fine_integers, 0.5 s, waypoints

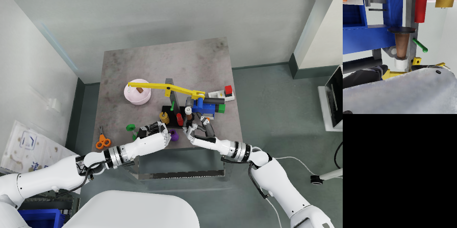R 501 -48 147, 88 46 7, -47 88 1, 35, tips -39 122 190, -44 175 208, -50 121 152, -70 125 143, -91 130 136. L 464 65 133, 87 -17 -46, -21 -98 -3, 27, tips 22 97 202, 22 160 213, 33 118 159, 55 122 155, 77 127 151. Camera 123 -129 908, 44 18 -88, 9 -98 -15
50057,-4760,14730,-3561,14734,3974,3544,-3929,12191,19030,-4444,17491,20759,-4999,12137,15192,-7032,12506,14331,-9103,13035,13582,46430,6492,13250,26041,-2965,15818,2651,2152,9726,20171,2225,15991,21341,3302,11806,15919,5481,12173,15458,7668,12679,15099

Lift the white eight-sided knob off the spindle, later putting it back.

51831,-3608,14857,-3656,15029,3970,4073,-3929,12194,19029,-4444,17490,20759,-4999,12138,15192,-7030,12506,14326,-9103,13035,13582,46419,6499,13236,26046,-2960,15818,3231,2153,9741,20170,2226,15972,21338,3302,11806,15919,5481,12173,15458,7668,12679,15099
